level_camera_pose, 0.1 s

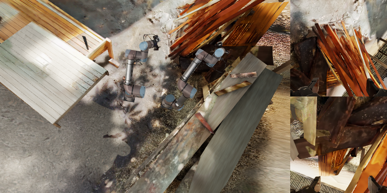R 960 1344 1090, 56 59 59, -82 29 49, 88. L 257 1332 1145, 62 50 61, -14 -69 71, 87. Camera 1822, 7 93 36, 100 -8 0
R740836523556559559418529549088 L564833536562550561486431571087

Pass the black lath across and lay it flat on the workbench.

R715837541535561571408538512087 L564833536561550561486431571087
